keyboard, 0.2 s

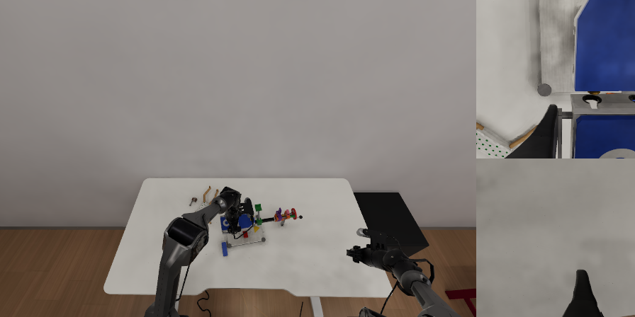R 436 835 265, 1 91 41, 98 7 -17, 42. L -37 895 418, -1 100 0, 18 0 -98, 84. Camera 1019, -1 75 67, 100 2 0

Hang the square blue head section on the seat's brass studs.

L> d2 s1 x42
